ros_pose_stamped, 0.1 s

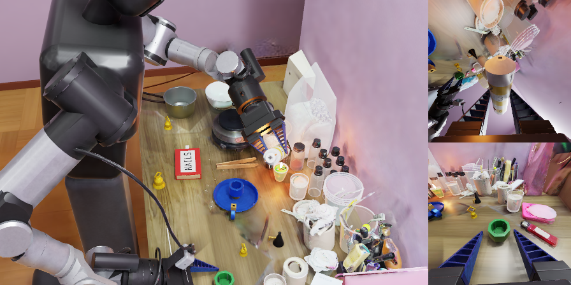R 215 -298 26, 95 9 -31, 9 -100 0, 70. L 406 -55 192, 29 -87 -39, 81 2 58, 40. Camera 104 -983 1110, 11 73 -67, 99 -14 0
right_pose: {position: {x: 0.2147, y: -0.2978, z: 0.0259}, orientation: {x: -0.810, y: -0.038, z: -0.585, w: 0.027}}
right_gripper: {position: 0.0696}
left_pose: {position: {x: 0.4057, y: -0.0552, z: 0.1919}, orientation: {x: 0.683, y: 0.475, z: -0.155, w: 0.532}}
left_gripper: {position: 0.0398}

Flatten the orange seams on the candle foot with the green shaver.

right_pose: {position: {x: 0.2211, y: -0.2988, z: 0.0256}, orientation: {x: -0.809, y: -0.037, z: -0.586, w: 0.025}}
right_gripper: {position: 0.0704}
left_pose: {position: {x: 0.4057, y: -0.0550, z: 0.1918}, orientation: {x: 0.684, y: 0.475, z: -0.155, w: 0.532}}
left_gripper: {position: 0.0000}
